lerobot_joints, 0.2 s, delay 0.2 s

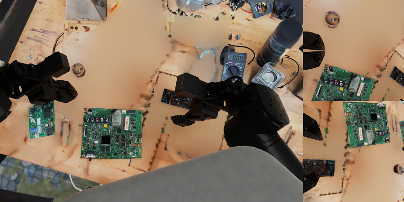R joints -8 -21 31 -97 28 35 62, 384 -62 51, 13 51 -85, 97 -23 1, 57. L joints -40 53 -67 -85 19 27 -42, 437 238 55, 12 -43 -90, -96 -29 1, 0. Camera 149 16 964, 27 -1 -96, -3 -100 0
{"right_j1.pos": -8.2, "right_j2.pos": -20.9, "right_j3.pos": 31.1, "right_j4.pos": -96.9, "right_j5.pos": 28.1, "right_j6.pos": 35.1, "right_j7.pos": 61.5, "right_grip.pos": 61, "left_j1.pos": -39.8, "left_j2.pos": 53.4, "left_j3.pos": -66.5, "left_j4.pos": -84.6, "left_j5.pos": 19.5, "left_j6.pos": 26.5, "left_j7.pos": -41.7, "left_grip.pos": 0}

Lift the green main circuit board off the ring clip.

{"right_j1.pos": -6.0, "right_j2.pos": -17.8, "right_j3.pos": 39.6, "right_j4.pos": -99.9, "right_j5.pos": 32.3, "right_j6.pos": 34.6, "right_j7.pos": 61.3, "right_grip.pos": 60, "left_j1.pos": -25.3, "left_j2.pos": 65.2, "left_j3.pos": -63.2, "left_j4.pos": -95.1, "left_j5.pos": 17.4, "left_j6.pos": 11.7, "left_j7.pos": -38.6, "left_grip.pos": 0}
